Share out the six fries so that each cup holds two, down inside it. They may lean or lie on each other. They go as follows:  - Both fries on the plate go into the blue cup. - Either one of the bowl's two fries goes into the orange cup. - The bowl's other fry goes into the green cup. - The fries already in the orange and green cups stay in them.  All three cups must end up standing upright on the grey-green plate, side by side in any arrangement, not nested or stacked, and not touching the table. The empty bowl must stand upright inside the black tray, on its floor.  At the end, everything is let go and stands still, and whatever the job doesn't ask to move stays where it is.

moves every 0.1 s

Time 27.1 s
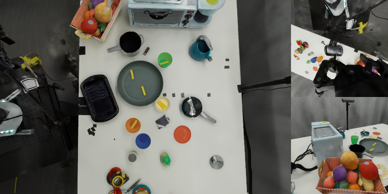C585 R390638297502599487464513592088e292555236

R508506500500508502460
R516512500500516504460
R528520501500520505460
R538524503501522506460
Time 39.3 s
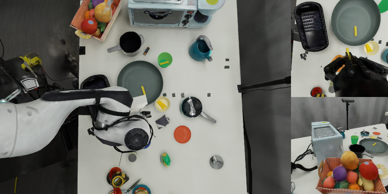C585 R485708247496598519597499523009e389578244

R511492463496495499491
R512491458495495499491
R511493466497495500491
R511493465497495500491
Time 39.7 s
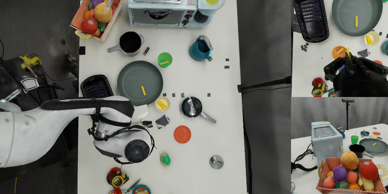C585 R487706236498599514597499524009e389578242

R512494462496494500491
R513495460495494500491
R512497469496495500491
R511501473497495500491
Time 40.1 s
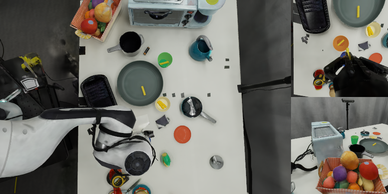C585 R489703225499600509597499525009e388578239

R511504477497494500491
R511505478497494500491
R512506480497495500491
R513507482497495500491
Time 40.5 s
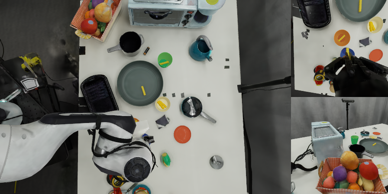C585 R489702219499600507597499526009e388578238

R512508487497495500491
R512511490497495500491
R512513491497495500491
R513515490496495499491
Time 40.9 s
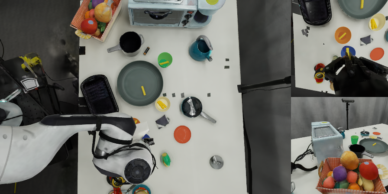C585 R489703217499600505596500527009e389578238

R514515489495495499491
R515515490495495498491
R514513493496496499491
R514511496497496499491
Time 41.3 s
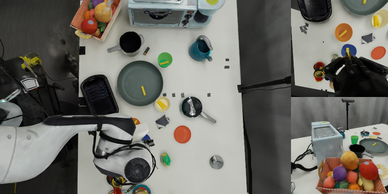C585 R489705214500600502596500528009e389579238

R513509497498496499491
R514508498498496499491
R513508498498496499491
R513508498498496499491
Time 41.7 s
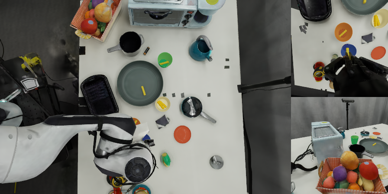C585 R490705214500600502596500529009e390580238

R512508498498497499491
R509507498
R506504498
R503501499
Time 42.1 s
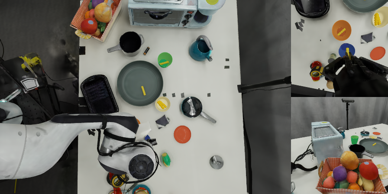C585 R492707214500600500595500531009e392583239

R500498499
R499497500
R498497500
R497498501
R497498501
R497498501
R497498501
R497498501
R497498501
R497507501
R497515500
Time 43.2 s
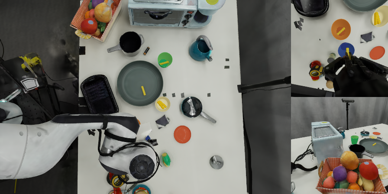C585 R493707213501600500595499531009e392583239

R497526500
R498536500
R500540500
R502540500
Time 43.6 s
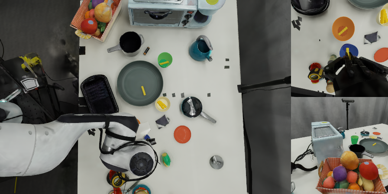C585 R491715213499600499595501531009e394586238

R504534501
R505526502
R507517503
R508510503
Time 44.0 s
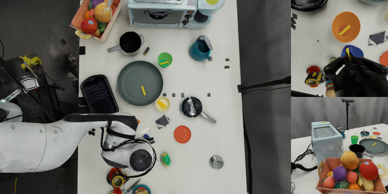C585 R490721213499600498595502531009e396589238

R509507503502500498514
R509506503502500498510
R509506503502500498510
R507506503
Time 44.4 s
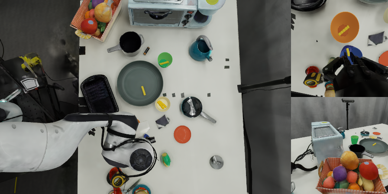C585 R491722213500600499595501532019e396590238

R505506501
R503504499
R502502499
hold
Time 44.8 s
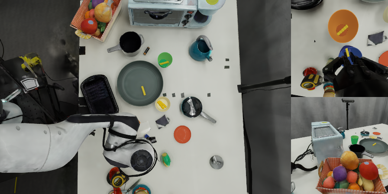C585 R492723213501600500595499531019e397591238

hold
R499498501
R499499501
R498488501
R498477501
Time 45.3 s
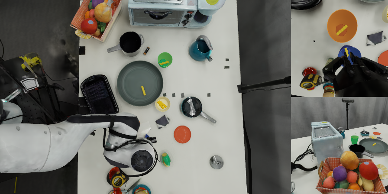C585 R493723213501600500595499531019e397591237

R498465501
R495456503
R492458517500500503515
R489465531500500503515
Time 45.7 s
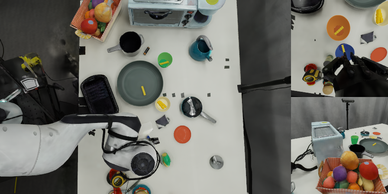C585 R496713215503600501595497532026e395587238

R487477530499500503512
R485488537499501503500
R482495541499502504500
R482497545498502504500
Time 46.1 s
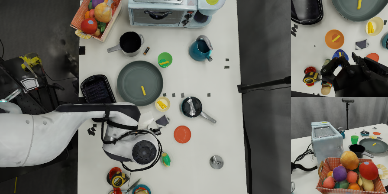C585 R496710226503600502594497533034e394585242

R483496536498502503500
R484496537498502503500
R484496537498503502500
R484497541498503502500
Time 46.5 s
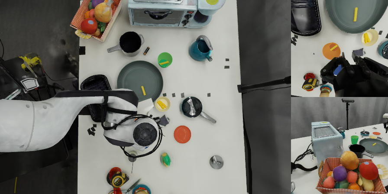C585 R496711239502600503594498533034e393585247

R485497534498502502500
R486498535497502501500
R487499536497502501500
R487501540497502501500
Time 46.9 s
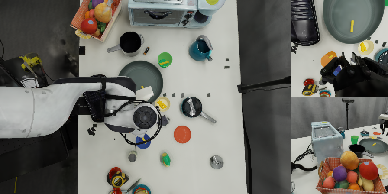C585 R495712252501600503594498533034e393585252

R488501532497502501500
R490504533496502500500
R491508533496502500500
R492512537496502500500
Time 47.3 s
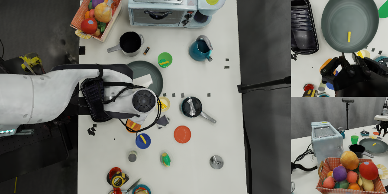C585 R494713264500600503595499532034e393585256

R493512530496502500500
R495516529496502500500
R497519528496501500500
R500520526497501500500
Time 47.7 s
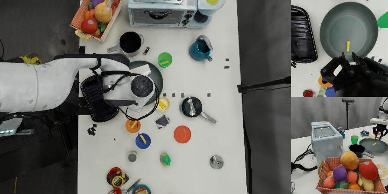C585 R491717275499600503595499533034e393587261

R502524519497501499500
R503524511496502499500
R503524504496502499500
R503520501496502499500
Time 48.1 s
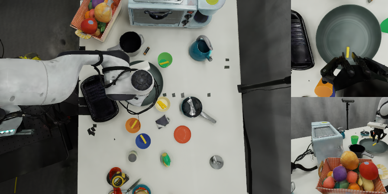C585 R491724279500600503595499532034e395592263

R503515500497502499500
R503511499497502499500
R502509499497501499500
R502509500497501499500
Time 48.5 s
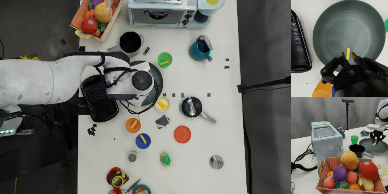C585 R492728279500600503595499532034e396594263

R502510500497501500500
R501511499497501500500
R501509499497501500500
R501507499497501499500
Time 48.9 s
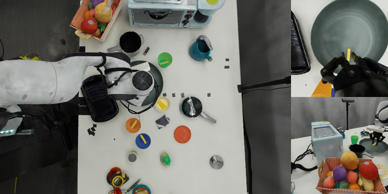C585 R492730279499600502595500532034e397596264

R502504499497501499500
R502502499498501499500
hold
hold
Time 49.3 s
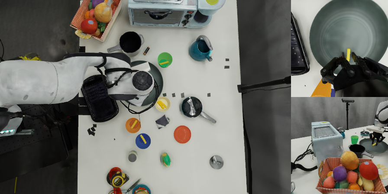C585 R492731279500600502595499532034e397596264

hold
hold
hold
hold
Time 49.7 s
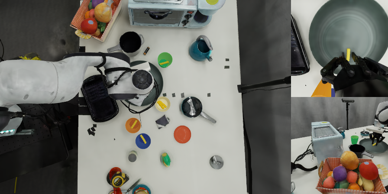C585 R492731279500600501595499532034e397597264

hold
hold
hold
hold
R500499499499500500466
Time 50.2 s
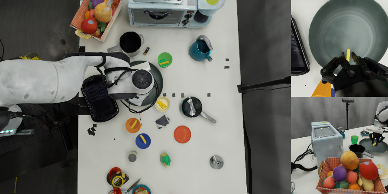C585 R492731280500600501595499532033e397597264

R500499499499500500466
R499499499499500500469
R499500499500500500479
R499500499500500500490
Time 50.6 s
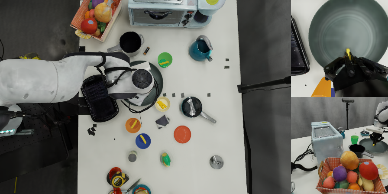C585 R492731279501600500595499532009e397597264

R499500499500500500491
R499500500500500500491
R499500500500500500491
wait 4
R499490499
R499481498
R499469486
R498458475
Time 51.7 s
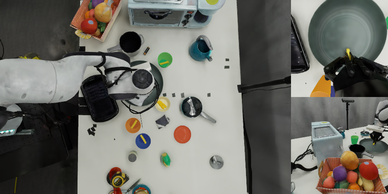C585 R494728278502600500595498531009e397595264

R494458463
R489461456501499503491
R486467453501499504491
R484476463502498504491
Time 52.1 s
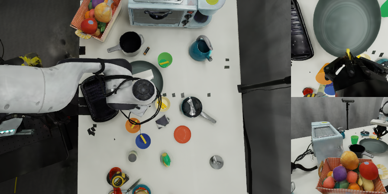C585 R496719265503600499596498529009e395589260

R485480464502498503491
R485482463502498503491
R486481459502498503491
R486483466502498503491
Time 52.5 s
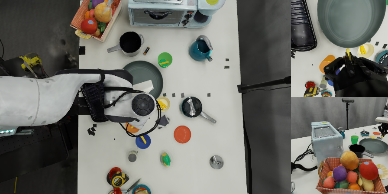C585 R495715253503600498596498529009e394586255

R487482464502498503491
R487482463502497503491
R487482459502497503491
R487484467503497503491
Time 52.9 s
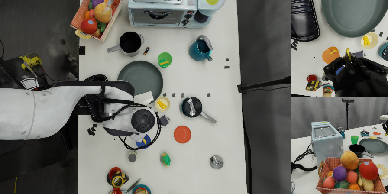C585 R495712241502600498596499529009e393584250

R488484465503498502491
R488485464503498502491
R488485463503498502491
R488486471503498503491
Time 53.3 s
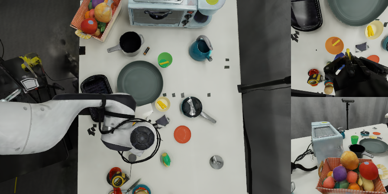C585 R494710229502600497596499529009e392583246

R489487475503498503491
R490488480503498502491
R492489483503498502491
R492490485504498502491
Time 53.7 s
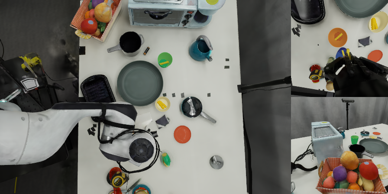C585 R493709221502600497596499529009e392583243

R493491488504498502491
R494491493504498502491
R495492496504498502491
R495493497504498502491
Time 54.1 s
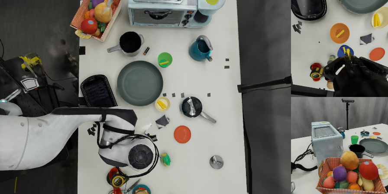C585 R493709217502600497596500529009e392583242

R496494496504498501491
R496494494504498501491
R497495493504498501491
R497495496504498501491
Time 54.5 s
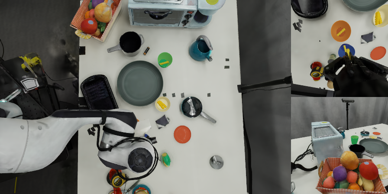C585 R492709215501600497596500529009e392583241

R498495499504498501491
R498495502504498501491
R498495504504498501491
R498495504503498501491
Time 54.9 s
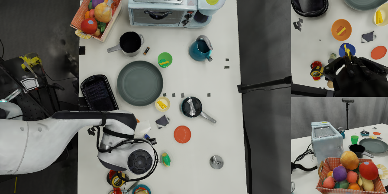C585 R492709214501600497595500530009e392583240

R498495504503498501491
R498495503503499501491
R499495502503499501491
R499496502
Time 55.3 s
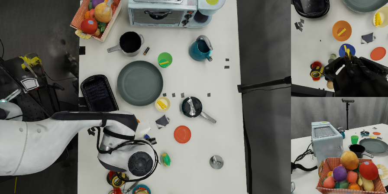C585 R492708214501600499595500531009e392582240

R499498501
R500499501
R500501502
hold
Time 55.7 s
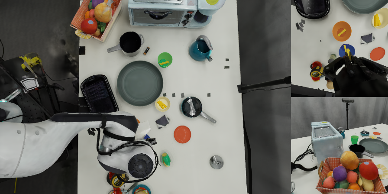C585 R492707215500600500595499531009e391582239

hold
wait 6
R500510498
R500519497
R500530497
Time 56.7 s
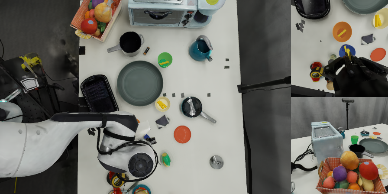C585 R491709215499600501595500531009e392583239

R502539497
R505541497
R507540498
R509533498
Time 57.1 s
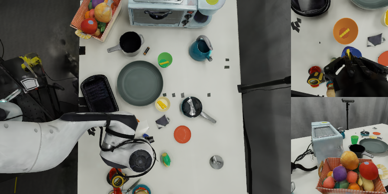C585 R489719215498600500595502531009e395587239

R511525499
R512516499
R512509499
R511505499500500497514
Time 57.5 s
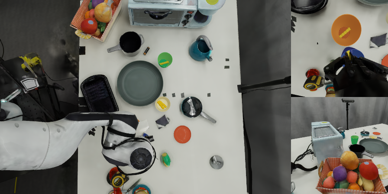C585 R489724215498600500595502531009e397590239

R510503498500500497510
R510503498500500497510
R508504499
R505504499
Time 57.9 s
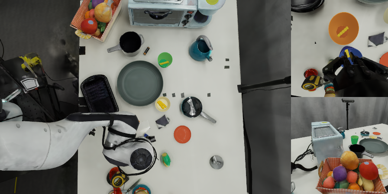C585 R491724214500600500595500530019e397591238

R503503500
hold
hold
hold
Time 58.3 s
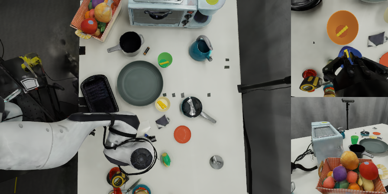C585 R492725214501600500595499531019e397592238

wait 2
R498488500
R498477500
R498463500
R496451501499499502500
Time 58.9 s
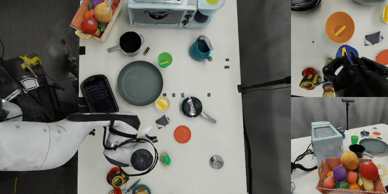C585 R494720214502600500595498531019e397591238

R503452504498498506517
R511457507497497510517
R517475507495496512514
R522492506493496513500
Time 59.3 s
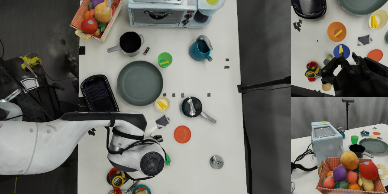C585 R498708218496600502594503535037e396589239

R516513501493498510500
R510526496493499507500
R503530493493500505500
R498525491493501504500
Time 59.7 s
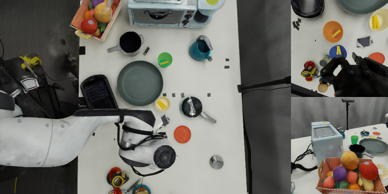C585 R501714219491600500592509537037e400598239

R498514492494501503500
R499508493494501502500
R500505494494501502500
R500506494494501501500
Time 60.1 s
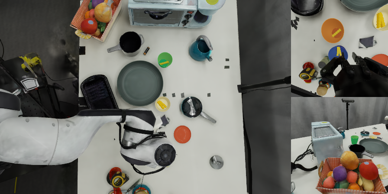C585 R500718219489599500592510537037e401601239

R499507494495501501500
R499509493495502501500
R499507494495501501500
R500505494495501501500
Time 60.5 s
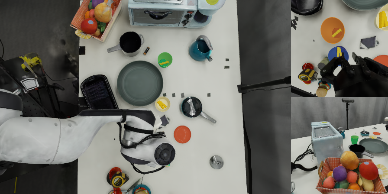C585 R500720218489599500592511537037e402602239

R501502494495501501500
R501500494495501500500
R501500494495502500500
R500500494495502501500
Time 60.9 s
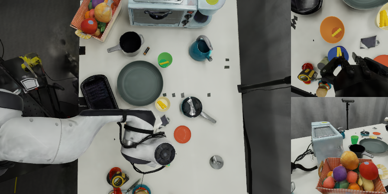C585 R500720218489599499592511537037e402602239

R500500495495501501500
R500500498496501501500
hold
hold
